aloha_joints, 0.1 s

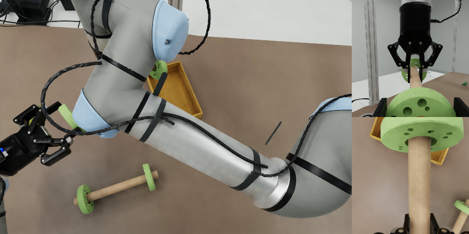R joints 41 -11 71 -110 115 107, 541 103 309, 0 0 -100, -72 -70 0, 27. L joints -24 -96 -102 -198 -63 -16, 432 214 323, 70 -72 0, -72 -70 0, 85. Camera 227 -29 834, 39 -2 -92, 4 -100 4
[-0.417, -1.674, -1.778, -3.457, -1.108, -0.276, 0.97, 0.709, -0.197, 1.241, -1.925, 1.999, 1.866, 0.31]

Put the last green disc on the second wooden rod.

[-0.431, -1.675, -1.804, -3.429, -1.119, -0.283, 0.71, 0.709, -0.197, 1.241, -1.925, 1.999, 1.866, 0.09]
